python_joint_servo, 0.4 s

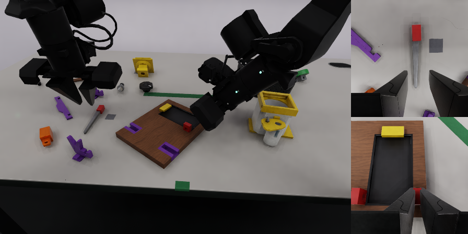R joints 38 110 36 20 -10 -11, 275 -63 32, 36 50 -78, 81 -59 0, 9. L joints -27 89 44 -32 -4 -23, 251 214 68, 17 -1 -99, -5 -100 0, 27. Camera -110 -2 301, 80 2 -60, 4 -100 2
right.servo_j([0.668, 1.912, 0.628, 0.343, -0.168, -0.191])
right.gripper.move(0.009)
left.servo_j([-0.477, 1.548, 0.761, -0.557, -0.063, -0.397])
left.gripper.move(0.027)

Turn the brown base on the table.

right.servo_j([0.666, 1.913, 0.621, 0.349, -0.170, -0.191])
right.gripper.move(0.025)
left.gripper.move(0.026)
